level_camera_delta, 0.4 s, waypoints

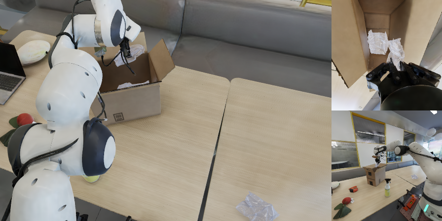R -163 672 757, 7 96 28, -26 -25 93, 21. Camera 1028, 0 83 56, 100 0 0

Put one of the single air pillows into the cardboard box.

R509616527502503506479
